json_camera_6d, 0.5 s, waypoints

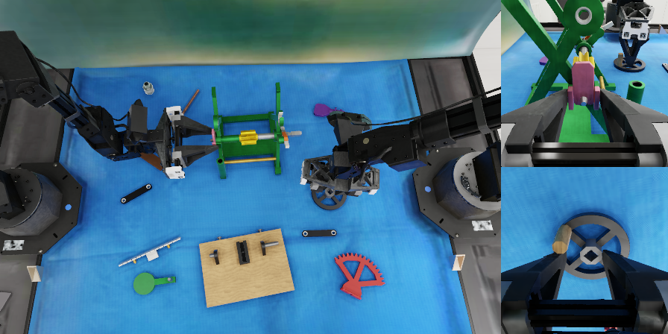R 174 47 778, -3 35 93, 99 15 -2, 36. L -86 -60 753, 100 -8 2, 8 93 -36, 30. Camera 771, 0 -36 -93
{"right": {"position": [0.174, 0.047, 0.778], "rotation": [0.144, -0.924, 0.354, 0.989, 0.145, -0.025], "gripper": 0.036}, "left": {"position": [-0.086, -0.060, 0.753], "rotation": [-0.007, -0.360, -0.933, 0.082, 0.930, -0.359], "gripper": 0.030}}

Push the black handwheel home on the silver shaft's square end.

{"right": {"position": [0.179, 0.052, 0.783], "rotation": [0.122, -0.926, 0.357, 0.993, 0.116, -0.036], "gripper": 0.036}, "left": {"position": [-0.086, -0.059, 0.753], "rotation": [-0.004, -0.365, -0.931, 0.083, 0.928, -0.364], "gripper": 0.024}}
